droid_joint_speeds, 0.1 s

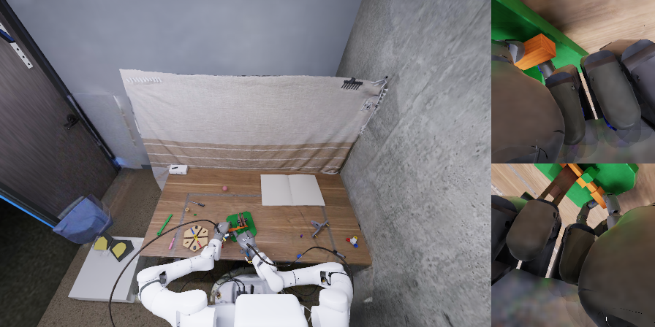R joints -16 -40 -97 -135 -89 -58 50, 401 79 134, 27 20 -94, -92 -22 -31, 92, tips -25 -114 238, -28 -219 239, 4 -138 136, 28 -137 128, 36 -151 114. L joints 14 62 90 -123 5 46 23, 518 138 34, 16 -29 -94, 95 30 7, 16, tips -51 155 218, -50 180 220, -24 140 124, -1 144 121, 16 150 113. Camera -42 73 1317, 67 -2 -74, -2 -100 1

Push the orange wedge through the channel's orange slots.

[0.00, 0.00, 0.00, 0.00, 0.00, 0.00, 0.00, 0.00, 0.000, 0.000, 0.000, 0.000, 0.000, 0.000, 0.000, 0.000, 0.000, 0.000, 0.000, 0.000, 0.000, 0.000, 0.000, 0.00, -0.03, 0.00, 0.01, 0.00, 0.02, 0.00, 1.00, 0.000, 0.000, 0.000, 0.000, 0.000, 0.000, 0.000, 0.000, 0.000, 0.000, 0.000, 0.000, 0.000, 0.000, 0.000]
